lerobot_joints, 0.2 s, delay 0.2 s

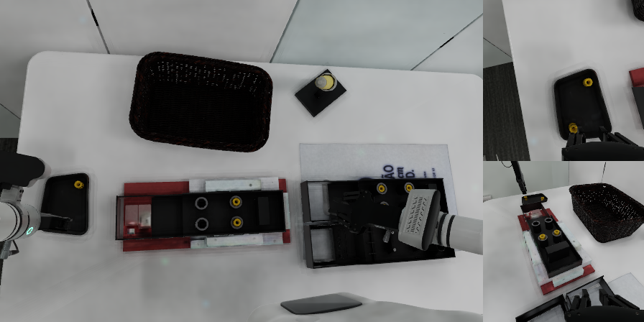R joints 11 67 -152 -115 -124 -15 161, 216 -101 109, 28 65 -71, 92 -39 0, 15. L joints -6 -52 -48 -82 -92 47 196, 206 472 62, 7 -4 -100, -23 -97 2, 22. Camera 148 208 858, 22 -14 -97, -4 -99 14
{"right_j1.pos": 11.4, "right_j2.pos": 66.6, "right_j3.pos": -152.3, "right_j4.pos": -115.3, "right_j5.pos": -124.3, "right_j6.pos": -14.8, "right_j7.pos": 160.8, "right_grip.pos": 25, "left_j1.pos": -6.0, "left_j2.pos": -51.6, "left_j3.pos": -47.7, "left_j4.pos": -81.7, "left_j5.pos": -91.5, "left_j6.pos": 47.2, "left_j7.pos": 196.2, "left_grip.pos": 36}

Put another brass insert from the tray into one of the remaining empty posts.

{"right_j1.pos": 11.4, "right_j2.pos": 66.6, "right_j3.pos": -152.3, "right_j4.pos": -115.3, "right_j5.pos": -124.3, "right_j6.pos": -14.8, "right_j7.pos": 160.8, "right_grip.pos": 26, "left_j1.pos": -9.4, "left_j2.pos": -53.8, "left_j3.pos": -46.5, "left_j4.pos": -75.9, "left_j5.pos": -91.7, "left_j6.pos": 50.3, "left_j7.pos": 196.3, "left_grip.pos": 34}
